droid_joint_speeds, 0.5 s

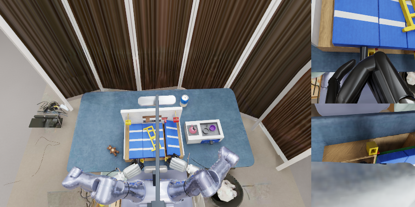R joints 35 -90 -29 -90 -112 87 -80, 213 -119 114, 49 24 -84, -3 97 26, 18, tips -16 96 117, -32 113 143, -31 77 88, -46 80 76, -61 81 63. L joints -18 -92 19 -83 127 82 80, 190 127 111, 51 -21 -83, 3 -96 26, 30, tips 18 93 115, 42 120 139, 32 81 73, 48 82 65, 64 82 55. Camera -92 9 1389, 51 -2 -86, -3 -100 0

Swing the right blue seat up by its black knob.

[-0.01, 0.21, -0.11, 0.01, -0.12, 0.18, 0.13, 1.00, 0.000, 0.000, 0.000, 0.000, 0.000, 0.000, 0.000, 0.000, 0.000, 0.000, 0.000, 0.000, 0.000, 0.000, 0.000, 0.00, 0.00, 0.00, 0.00, 0.00, 0.00, 0.00, 0.65, 0.000, 0.000, 0.000, 0.000, 0.000, 0.000, 0.000, 0.000, 0.000, 0.000, 0.000, 0.000, 0.000, 0.000, 0.000]
